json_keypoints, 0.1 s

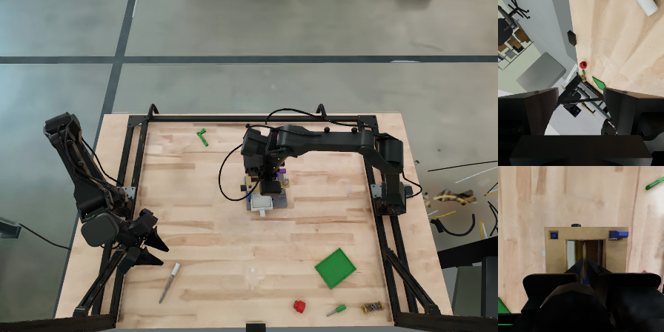R 78 -22 127, -1 25 -97, 100 7 0, 4. L -182 265 163, -43 -79 -44, 74 -3 -67, 51. Camera -302 28 1027, 42 -1 -91, 0 -100 1
{"right": {"points": [79.9, -52.9, 242.7, 66.5, -23.1, 126.6, 90.2, -21.5, 126.7]}, "left": {"points": [-130.5, 359.4, 216.3, -155.1, 263.6, 139.4, -208.2, 265.6, 187.0]}}

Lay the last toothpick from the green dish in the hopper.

{"right": {"points": [79.3, -52.4, 238.0, 68.3, -22.9, 121.8, 88.3, -21.6, 122.0]}, "left": {"points": [-130.5, 359.2, 216.3, -154.8, 263.5, 139.3, -208.3, 265.5, 187.3]}}
